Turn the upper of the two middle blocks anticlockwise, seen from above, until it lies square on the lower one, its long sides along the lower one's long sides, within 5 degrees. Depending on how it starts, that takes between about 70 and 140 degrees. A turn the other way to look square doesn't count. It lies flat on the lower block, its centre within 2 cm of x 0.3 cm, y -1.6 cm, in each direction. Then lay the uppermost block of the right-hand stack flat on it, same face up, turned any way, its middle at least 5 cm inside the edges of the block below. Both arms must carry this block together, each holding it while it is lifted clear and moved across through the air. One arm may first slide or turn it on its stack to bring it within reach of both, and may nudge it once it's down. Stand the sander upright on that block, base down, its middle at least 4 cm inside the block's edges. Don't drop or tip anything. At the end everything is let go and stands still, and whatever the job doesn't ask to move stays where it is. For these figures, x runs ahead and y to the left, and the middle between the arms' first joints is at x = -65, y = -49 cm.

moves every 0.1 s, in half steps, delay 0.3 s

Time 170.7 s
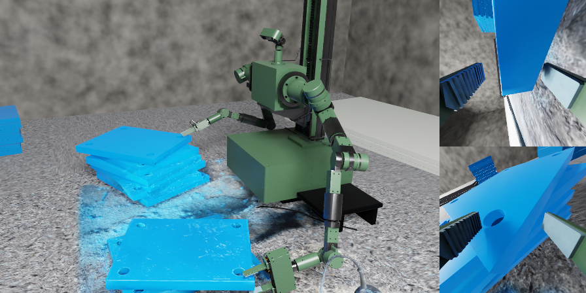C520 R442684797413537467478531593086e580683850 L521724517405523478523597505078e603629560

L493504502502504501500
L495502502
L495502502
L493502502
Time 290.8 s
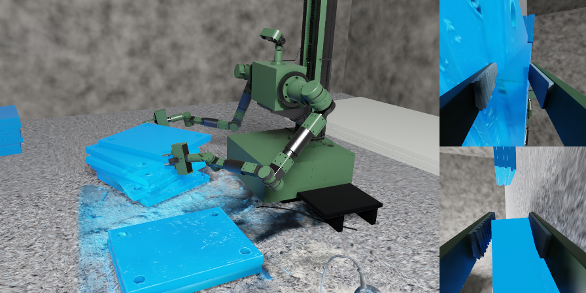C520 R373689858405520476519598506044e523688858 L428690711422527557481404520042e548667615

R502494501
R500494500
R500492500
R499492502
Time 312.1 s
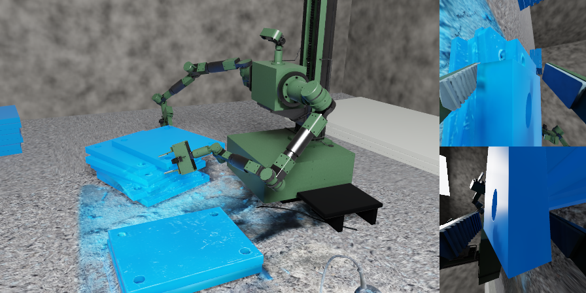C520 R417690834523539411468589531086e458604881 L427690694410538520469410530082e551671619

R498500499500500500460 L500500500500500500460
R498500499500500500460 L500500500500500500460
R500500500500500500460 L500500500499500502460
R500500500500500500460 L500500500499500502460
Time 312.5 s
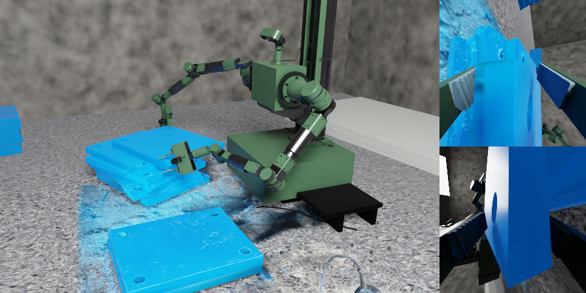C520 R417690833522539411468589531060e458604880 L427691694410538520469410530058e550671619

R500500500500500500460 L500498500500500500460
hold
hold
hold
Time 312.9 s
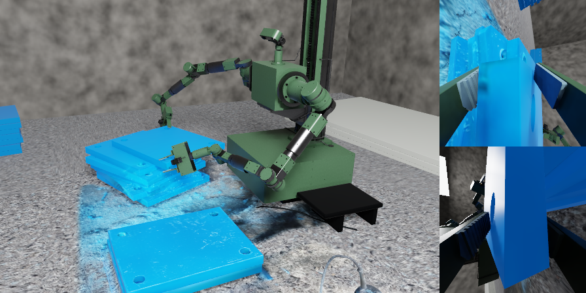C520 R417690833522539411468589531060e458604880 L427691694410538520469410530058e551671619

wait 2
R500498500
R500496500 L500498500
R500496500 L500494500
R500494500 L500494500
R500492500 L500492500
R498492499 L500492500
R499490497 L500492500
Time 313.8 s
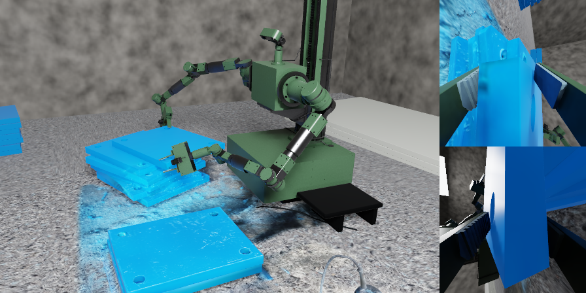C520 R417690833523540411468589532060e458604880 L427691694410538520469410530058e551671619

R499488497 L499490502
R499488497 L499490502
R499488497 L498490499
R499488497 L498488499
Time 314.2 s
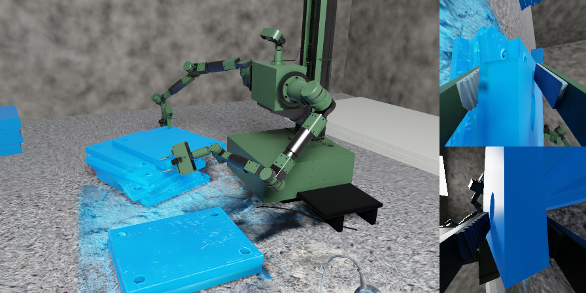C520 R417690833523541412469589533060e458603881 L427691694410539519467411531058e550671619

R499488497 L499486502
R499486497 L499486502
R501486498 L497486501
R501486498 L497484501
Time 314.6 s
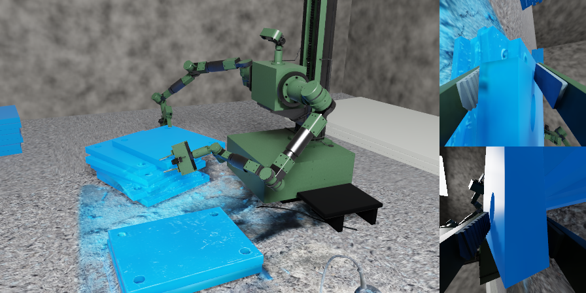C520 R417689833523541412469589533060e458602881 L428691694410540519466411530058e550670619

R499486497 L497482501
R499488497 L497482501
R499488497 L497482503
R499488497 L497482503
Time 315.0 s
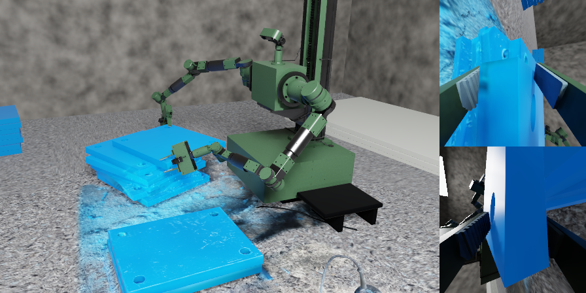C520 R417688833523541412469589533060e459600882 L428690694411541519465411530058e550670619

R498488499 L497482501
R498490499 L497484501
R499492497 L497484503
R499492497 L495486502
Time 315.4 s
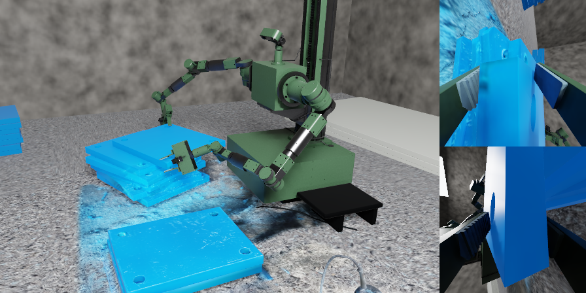C520 R418687833524541412470589533060e459600882 L428690693411541519465411530058e549670618

R498492499 L496486501
R499494497 L497484501
R499494497 L497486503
R499492497 L497486503
R499492497 L497486503
R498494499 L496486501
R499494497 L496486501
R499492497 L497486503
R499492497 L497486503
R499492497 L497486501
R499494497 L496484501
R499494497 L497484503
R498492499 L497486501
R498492499 L497486501
R499492497 L495484502
R499492497 L495484502
R499490497 L497482501
R499488497 L497482501
R498488499 L497482503
R499490497 L497482503
R499488497 L497482501
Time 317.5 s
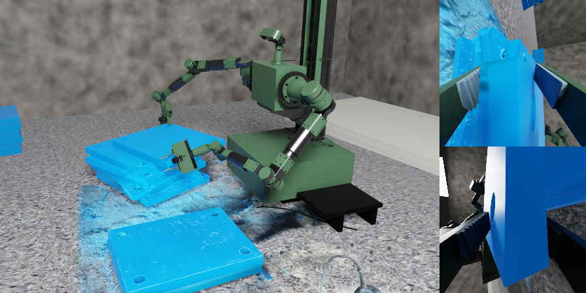C520 R418686833524541412470589533060e459599882 L428689693411541519465411530058e549669618

R499488497 L497482501
R499488497 L495480502
R498488499 L495480502
R498488499 L497480503
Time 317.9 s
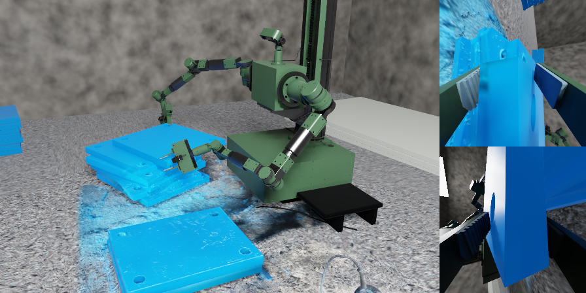C520 R418685833524541412470589533060e459598882 L428688693411541519465411530058e549669618

R499490497 L497482503
R499490497 L497484501
R499490497 L497482501
R499490497 L497482501
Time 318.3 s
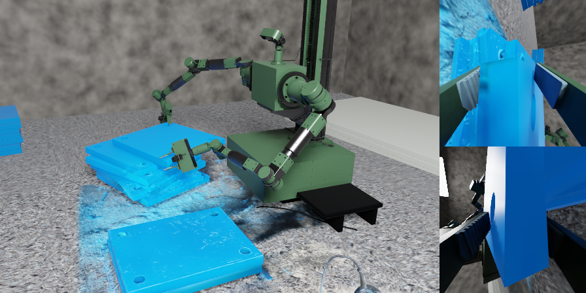C520 R418684833524541412470589533060e459597883 L428687694411541519465411530058e548669618

R499492497 L497484503
R499492497 L497486503
R499492497 L496486501
R498494499 L497486503
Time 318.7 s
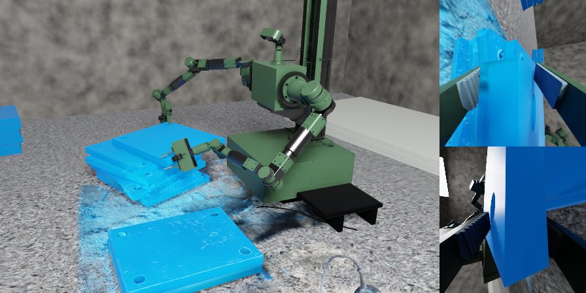C520 R418684833524541412470589533060e459597883 L428687694411541519465411530058e548669618

R498494499 L497486503
R499492497 L497486501
R499492497 L497484501
R499494497 L497486503
R499494497 L495486502
R499492497 L495486502
R499492497 L497486501
R499494497 L497484501
R499494497 L497486501
R498492499 L497486503
R498492499 L495484502
R499492497 L497484501
R499492497 L497484501
R499490497 L497484503
R499490497 L497484503
R499490497 L496482501
R499488497 L496480501
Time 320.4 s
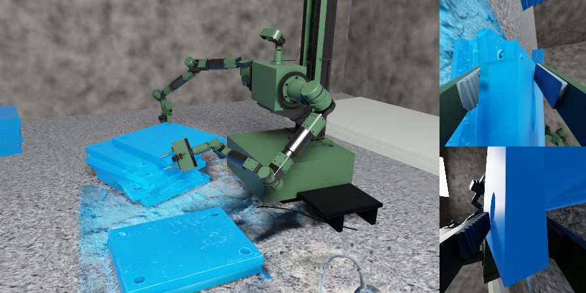C520 R418683833524541412470589533060e459597883 L428687694411541519465411530058e548669618

R499488497 L497480501
R498488499 L497482501
R498488499 L497482503
R499488497 L497480503
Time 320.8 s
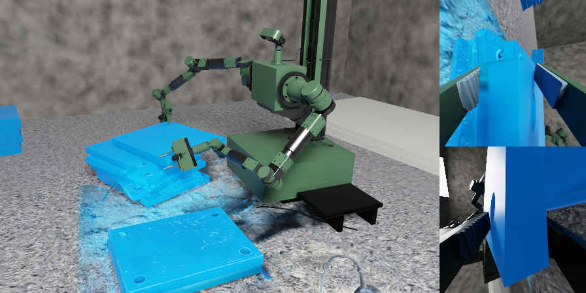C520 R418683833523541412470589533060e460596883 L428686693411541519465411530058e548668618

R499488497 L496480501
R499490497 L496482501
R499490497 L497482503
R499490497 L497482503
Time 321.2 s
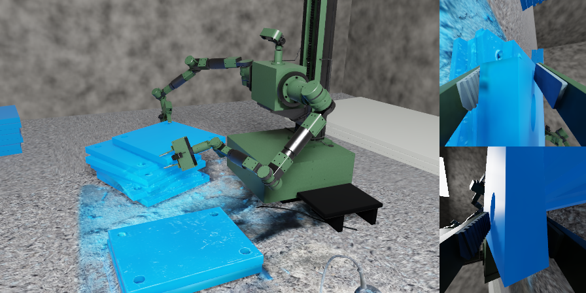C520 R418682833524541412470589533060e460595884 L428685694411542519465411530058e547668617

R499490497 L497482501
R499490497 L497484501
R499492497 L497484501
R498492499 L495484502
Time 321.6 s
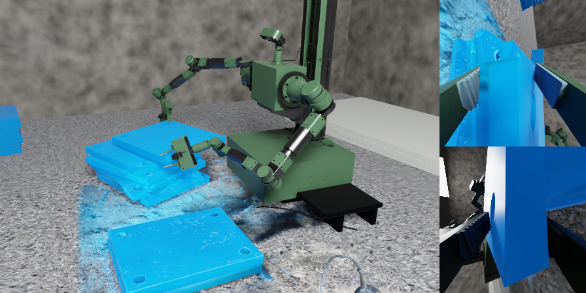C520 R418681833523541412470589533060e460595884 L428684694411541519465411530058e547668617

R499492497 L495484502
R499494497 L497484501
R499494497 L497486501
R499492497 L497486503
R498492499 L497486501
R499494497 L497486501
R499494497 L497486503
R499492497 L495486502
R499492497 L496486501
R499494497 L497486501
R499494497 L497484503
R499492497 L497484501
R499492497 L497486501
R499492497 L496484501
R499492497 L495484502
R499490497 L497484503
R498490499 L497482503
R498490499 L497480501
R499488497 L497480501
R499488497 L497482501
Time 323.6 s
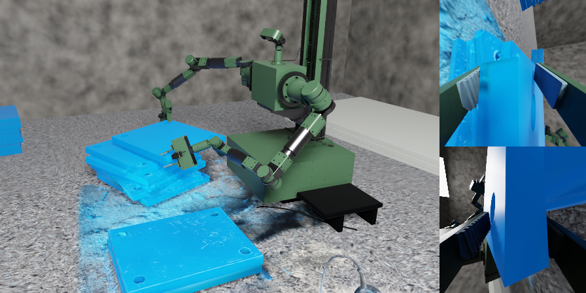C520 R418680833523541412470589533060e460594884 L428684694411542519465411530058e547667617

R499488497 L497482503
R499488497 L497480503
R499488497 L496480501
R499490497 L496482501
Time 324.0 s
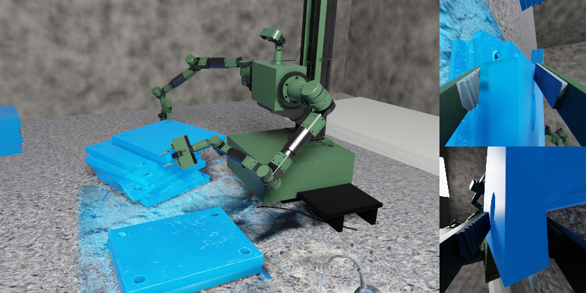C520 R418680833524541412470589533060e460593885 L428683694411542519465411530058e546667617

R499488497 L497482503
R499488497 L497482501
R499490497 L497482501
R499490497 L497482501
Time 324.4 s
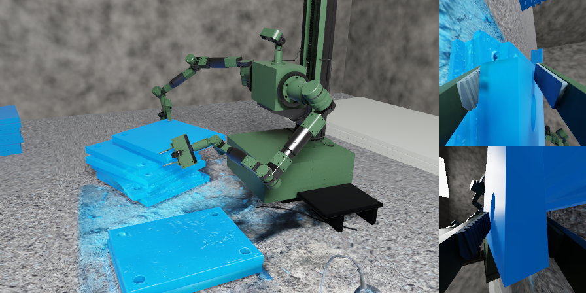C520 R418679833523541412470589533060e461593885 L428682694411542519465411530058e546667617

R499490497 L496482501
R499492497 L495484502
R499492497 L497484503
R498492499 L497484501
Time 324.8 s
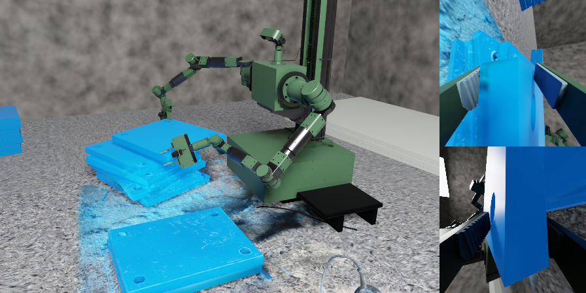C520 R418678833523541412470589533060e461592885 L428681694411542519465411530058e546666617

R499494497 L497486501
R499494497 L497486503
R499492497 L497484501
R499492497 L497486501
R499494497 L497486501
R499494497 L497484503
R499494497 L495486502
R499492497 L496486501
R499492497 L497486501
R499492497 L497484501
R499492497 L497484501
R499494497 L497486501
R499494496 L497486501
R500492494 L499486497
R501492492 L499486496
R502494488 L501486492
R503494486 L502486490
R504492484 L502486488
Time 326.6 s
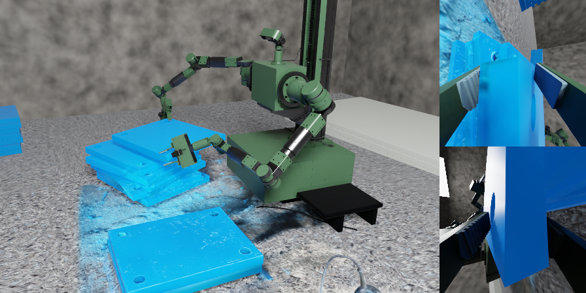C520 R418678833523541412470589533060e461592885 L428681693411542519465411530058e546666616

R504492484 L502484488
R505492481 L504484484
R508492479 L504486482
R509492476 L506486479
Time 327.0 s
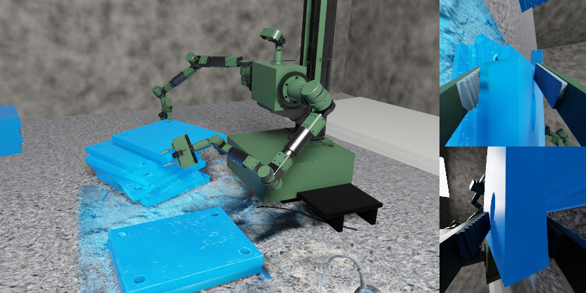C520 R419678830523541412470589533060e461591886 L429681690411542519465411530058e548666614

R507492475 L508486477
R508492473 L508486477
R508492471 L507486475
R505492481 L504486482
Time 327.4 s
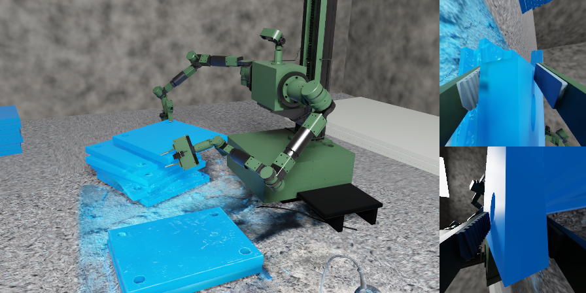C520 R421678825523541412470589533060e462588886 L431681686411542519465411530058e550666610

R505492481 L504486484
R509494476 L506486479
R506494479 L504486482
R506492479 L504486482
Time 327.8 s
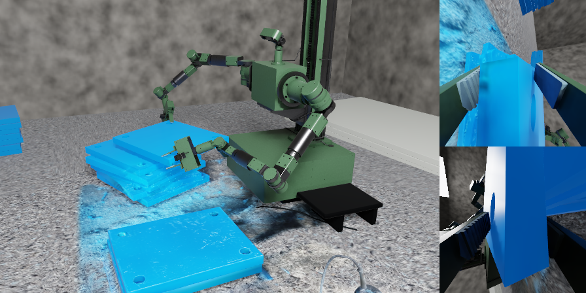C520 R423678821523541412470589533060e462587886 L433681682411542519465411530058e553666606

R510492474 L506484479
R506492479 L504486482
R506492479 L504486482
R510494474 L508486477
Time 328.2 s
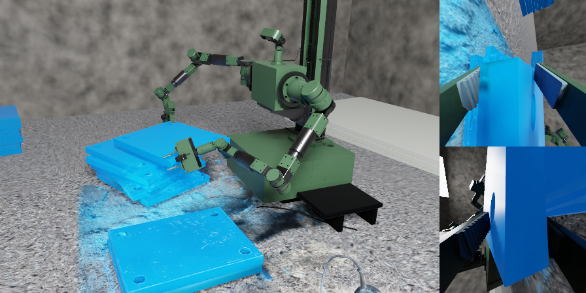C520 R425678817523541412470589533060e463586886 L435681677411542519465411530058e556665603

R506494479 L505486481
R506492479 L504486482
R507492475 L506484479
R506492479 L504484482
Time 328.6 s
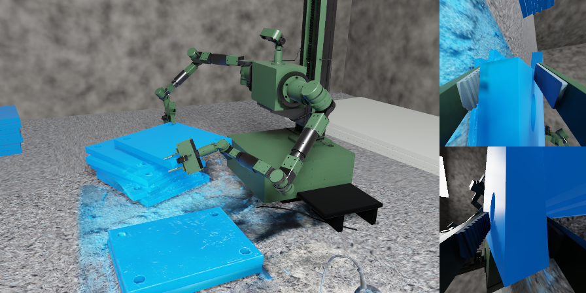C520 R426678813523541412470589533060e463584886 L437681673411542519465411530058e559665599

R506492479 L504486482
R508492473 L508486477
R506492479 L505486481
R506492479 L504486482
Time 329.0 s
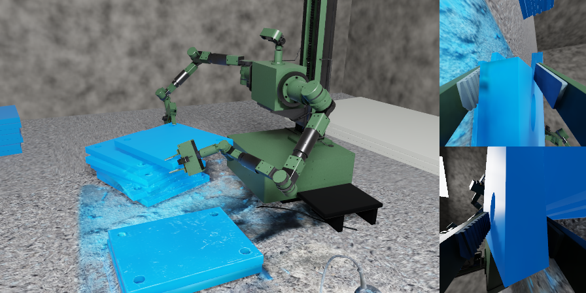C520 R428678809523541412470589533060e462584886 L438681669411542519465411530058e561664597

R510492474 L506486479
R506494479 L505486481
R506492479 L505486481
R510492474 L506484479
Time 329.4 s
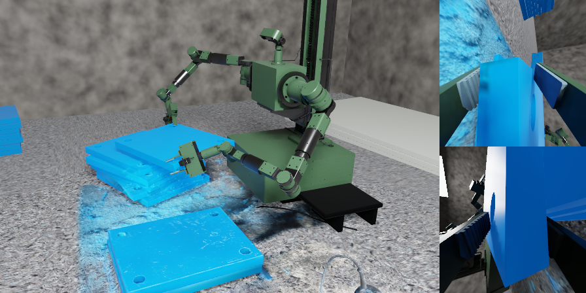C520 R430678804523541412470589534060e462583886 L440681664411542519465411530058e564663593

R506492477 L504484482
R506494479 L505486481
R508494473 L506486477
R506492479 L504486482
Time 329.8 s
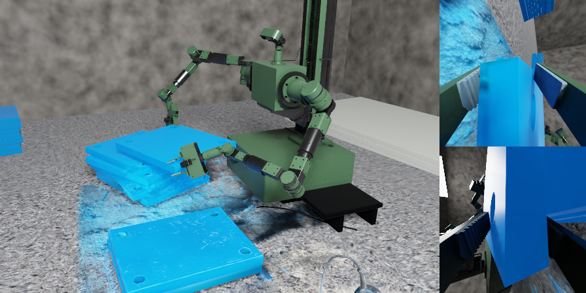C520 R432678800523541412470589533060e462582885 L442681660411542519465411530058e568662590

R506492479 L504486482
R508492473 L506486479
R506492479 L504486482
R506494479 L505486481
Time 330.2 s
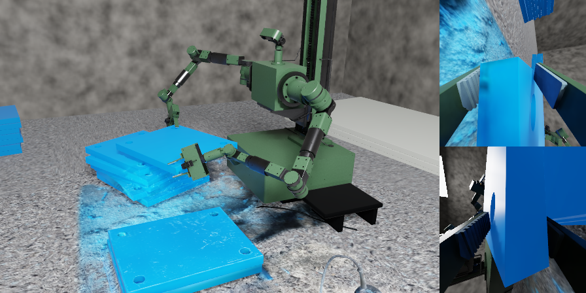C520 R433678796523541412470589533060e461582884 L444681657411542519465411530058e571661587

R510494474 L508486477
R506492479 L504486482
R506492479 L504484482
R508494473 L506486477
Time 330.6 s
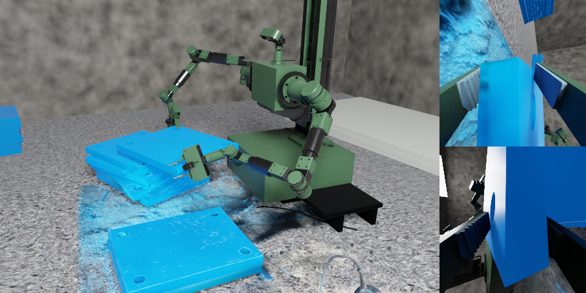C520 R435678792523541412470589533060e461581883 L446681652411542519465411530058e574660584

R500500500500500500490 L500500500500500500490
R500500500500500500490 L500500500500500500490
R497480503493498502490 L478440501497502514490
R493458506489502496460 L458394504498500523460
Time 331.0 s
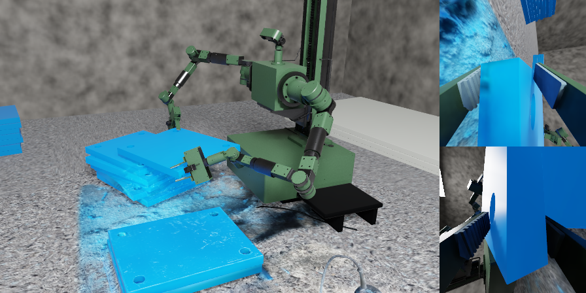C520 R436682792523545414470588537061e460582882 L449687652414546520460413528058e576659583

R491482518496502499460 L433334526504502536460
R490498522500500500460 L412290542506504543460
R475518546506504502460 L396264564512504549460
R478514537504504501460 L396262575517506551473
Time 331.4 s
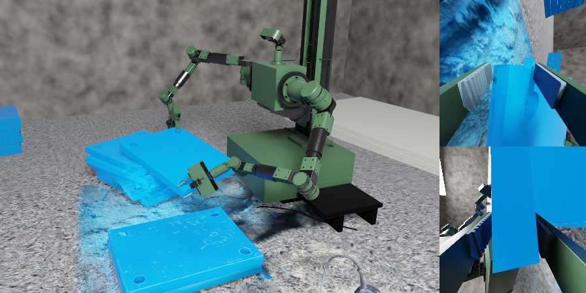C520 R436677791525540412470590532044e460582882 L456707649420558517449421534043e578661583

R464540570510506508460 L438350558515508533483
R452534561509510510460 L392258603525514554500
R458546574512512507464 L443368558512508530500
R440566599516516508462 L493490508
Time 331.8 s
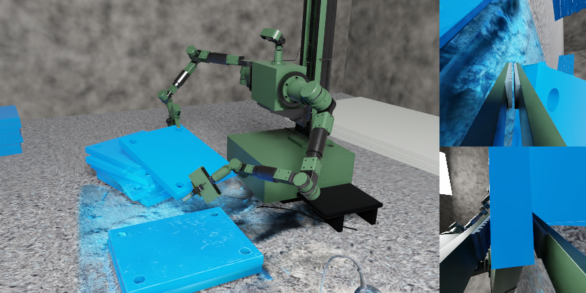C520 R439672789530536412470591527037e460581882 L452698649417554514453418534000e576661584

R433586631521518508463
R418594653521522506460
R403616688524528505460e526540550
R423628674530524511460e526532546
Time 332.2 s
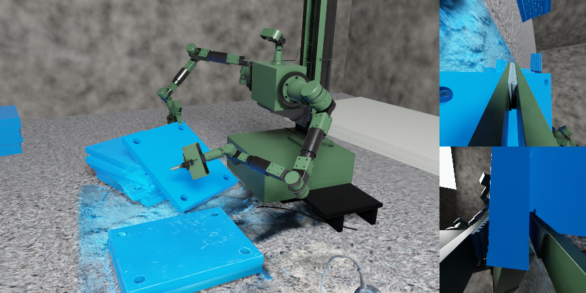C520 R443665780535534413467592522045e459578880 L444679658411540520467411531000e570661587

R425608664521522508463e523538542
R423602681515520506470e525544548
R479546580507510498487
R499496496
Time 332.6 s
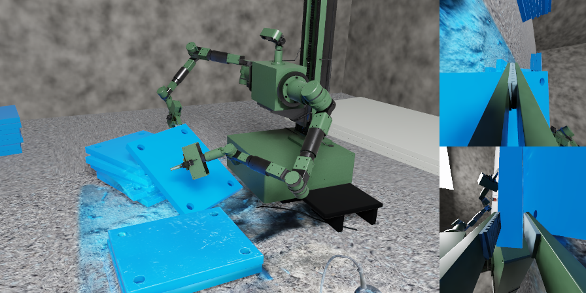C520 R433672793527539412467590530014e460578880 L444679658411540520467411530000e570661587

hold
hold
hold
L501502498498502499514
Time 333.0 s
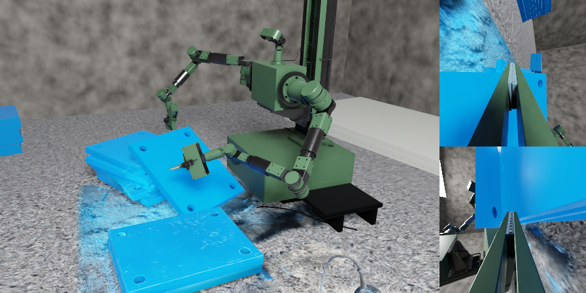C520 R430679804523542412470589535000e462582885 L444679658411540520467411530000e570661587

L503504499496506499506
L508510496490512498500
L509510493485516501500
L512514490481522499506
L514518490477526498506
L514518486477528500507
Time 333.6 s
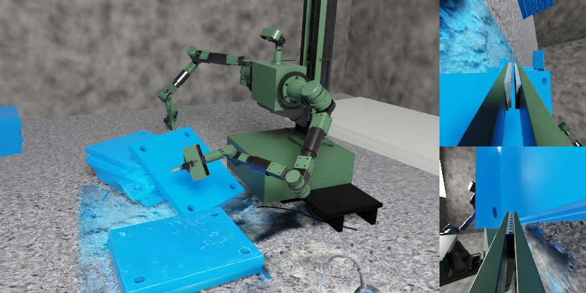C520 R430679804523542412470589535000e462582885 L445682656412542523468413539004e571656583

L514518486477528500505
L514518486475526499506
L514516486475526499505
L514516486477528500506
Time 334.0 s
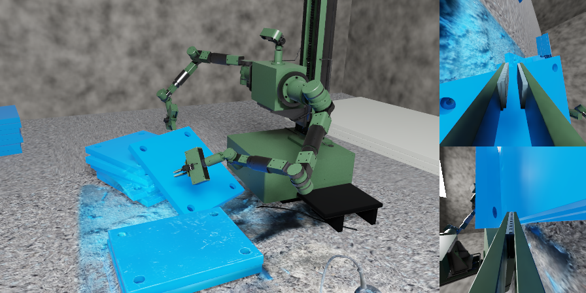C520 R430679804523542412470589535000e462582885 L449687655419548533478422558013e570645575

L514516486477528500505
L514516486477526500506
L514514486477526500505
L514514486477528500506
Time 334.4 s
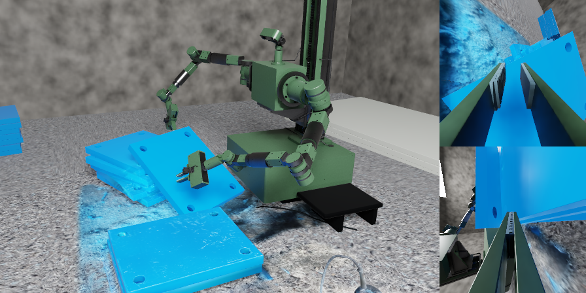C520 R430679804523542412470589535000e462582885 L452691653427555540491434575022e566631569

L513514488477528500505
L511514487477526500506
L513516488475526499505
L514516486475528499506
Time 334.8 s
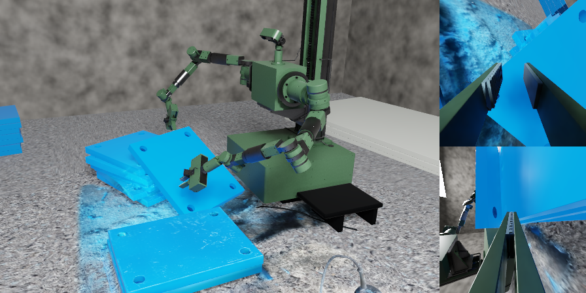C520 R430679804523542412470589535000e462582885 L456696650436563543507448585031e560616567

L513514488477528500505
L513514488477528500507
L513516488477528500505
L513516488477528500506
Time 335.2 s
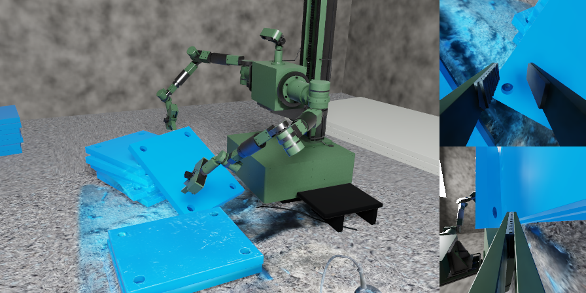C520 R430679804523542412470589535000e462582885 L460700647445571543524464590040e551601570

L513516488475528499500
L512516490475528499506
L512516490477528500505
L512520490477528500506
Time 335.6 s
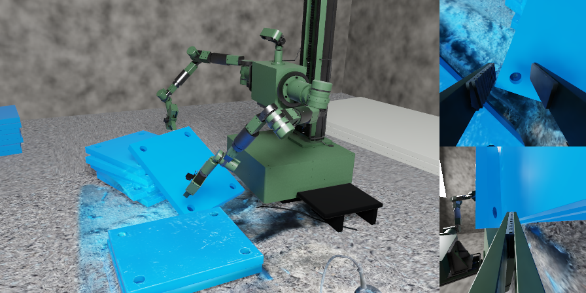C520 R430679804523542412470589535000e462582885 L463705645455579541542479588049e542589576

L512520490475528499505
L506522496483518500500
L497520503491510501500
L497522503496506499500
